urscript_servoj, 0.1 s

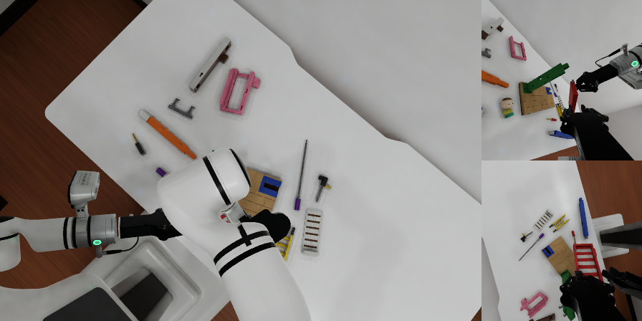R joints 97 102 24 59 100 -71 -6, 301 14 188, -2 -1 -100, -98 21 2, 6. L joints 33 -102 -36 -91 14 -25 105, 220 34 181, 70 -64 -31, -10 -52 85, 31. Camera 319 -14 843, 9 9 -99, 68 -73 0
servoj([1.6865, 1.7856, 0.4172, 1.0210, 1.7395, -1.2392, -0.1036]) # right
rq_move(231) # right
servoj([0.5772, -1.7758, -0.6301, -1.5948, 0.2370, -0.4405, 1.8373]) # left
rq_move(127) # left

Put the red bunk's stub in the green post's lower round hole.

servoj([1.6907, 1.7891, 0.4213, 1.0137, 1.7441, -1.2433, -0.0996]) # right
rq_move(255) # right
servoj([0.5729, -1.7827, -0.6287, -1.5938, 0.2382, -0.4316, 1.8376]) # left
rq_move(129) # left
